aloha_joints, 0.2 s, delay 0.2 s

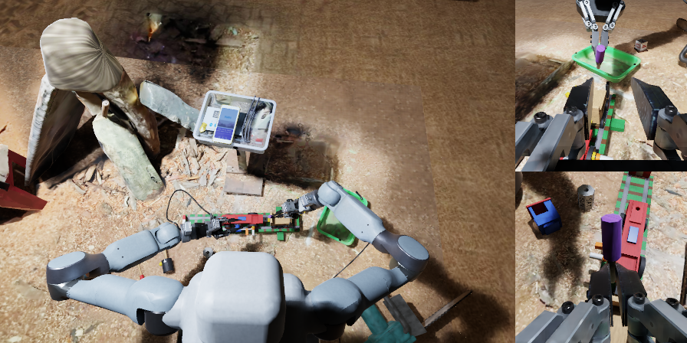R joints -12 34 -48 90 25 7 -59, 370 -96 263, -15 72 -68, 95 29 9, 6. L joints 29 -17 54 -109 -45 -25 22, 315 54 332, 25 -93 -27, -97 -26 0, 32. Camera 25 -30 1568, 40 1 -92, 3 -100 0
[0.512, -0.301, 0.945, -1.898, -0.782, -0.431, 0.380, 0.31, -0.210, 0.588, -0.837, 1.576, 0.429, 0.131, -1.021, 0.06]

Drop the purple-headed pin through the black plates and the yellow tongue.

[0.512, -0.301, 0.945, -1.898, -0.782, -0.431, 0.380, 0.32, -0.252, 0.618, -0.827, 1.612, 0.513, 0.118, -0.982, 0.00]
